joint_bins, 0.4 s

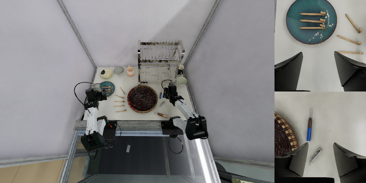R joints 10 61 31 -16 11 16, 279 -281 97, 71 -6 -70, -15 -99 -7, 60. L joints 17 42 32 -26 13 9, 248 350 152, 82 1 -58, 3 -100 2, 74. Camera -190 -4 979, 50 2 -87, 1 -100 -2

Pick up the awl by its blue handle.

126 181 174 90 114 137 141 134 179 176 83 150 157 192
